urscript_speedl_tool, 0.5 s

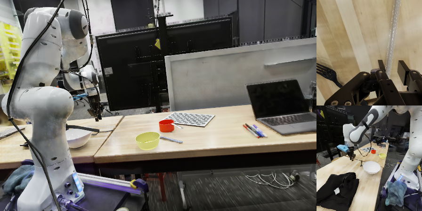R -438 337 1139, 0 100 0, 33 0 94, 28. Camera 395, -3 25 97, 99 12 0

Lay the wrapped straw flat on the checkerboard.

speedl(in_tool([0.005, 0.006, 0.016, 0.00, 0.00, 0.06]), a=5)
rq_move(174)
